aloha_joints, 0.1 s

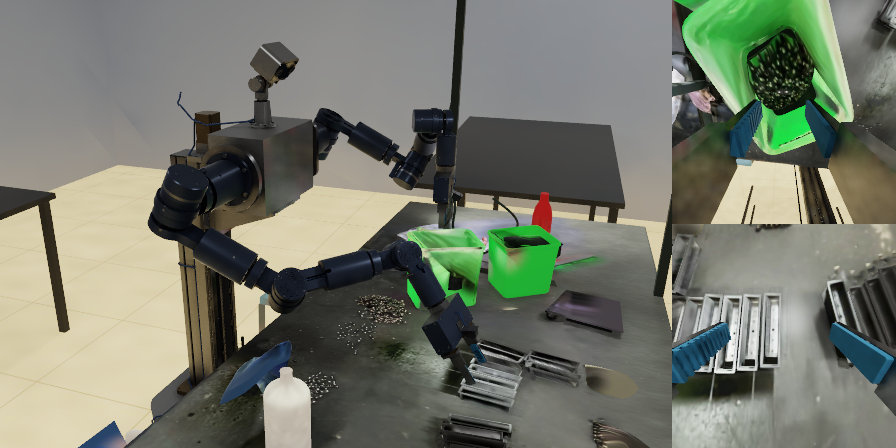R joints 152 -100 37 46 15 -73 -130, 732 -228 96, 57 -3 -82, -6 -100 0, 92. L joints -153 -84 141 -92 -58 123 -74, 519 271 257, 1 0 -100, 12 -99 1, 41. Torso joints 529. Base. Camera 935 -1523 911, -37 86 -34, 92 39 0
[-2.664, -1.472, 2.453, -1.607, -1.014, 2.140, -1.289, 0.44, 2.647, -1.750, 0.648, 0.802, 0.258, -1.267, -2.277, 1.00, 0.529, 0.000, 0.000, 0.000]

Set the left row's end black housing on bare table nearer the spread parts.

[-2.679, -1.473, 2.452, -1.602, -1.025, 2.143, -1.291, 0.43, 2.647, -1.750, 0.648, 0.802, 0.258, -1.267, -2.277, 1.00, 0.529, 0.000, 0.000, 0.001]
